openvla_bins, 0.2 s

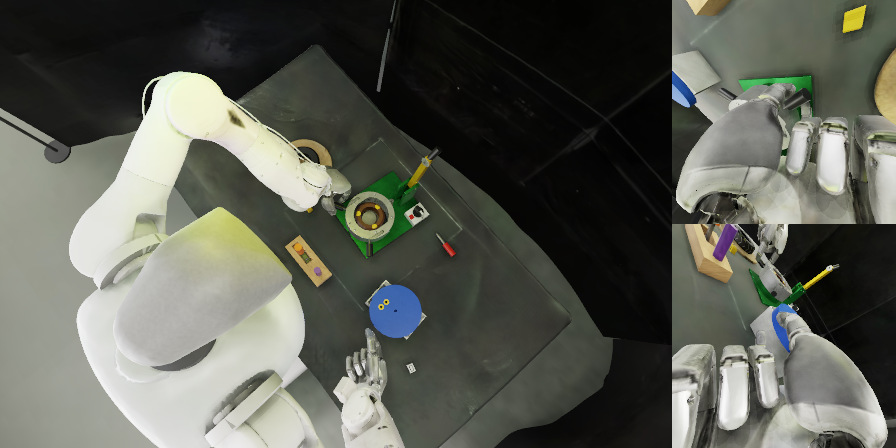R 84 288 992, -19 -95 26, -4 -25 -97, 32, tips -50 -75 199, -47 -114 198, -27 -77 97, -7 -79 92, 11 -87 82. L 3 -53 1107, -3 49 87, 44 -77 45, 22, tips -46 78 194, -47 108 193, -27 78 99, -5 79 94, 13 85 84. Camera 1119, -2 -24 -97

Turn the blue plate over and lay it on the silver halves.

142 118 130 128 128 128 91 128 128 128 128 128 128 128 128 128 128 128 128 128 128 128 128 128 128 128 128 128 63 128 128 128 128 128 128 128 128 128 128 128 128 128 128 128
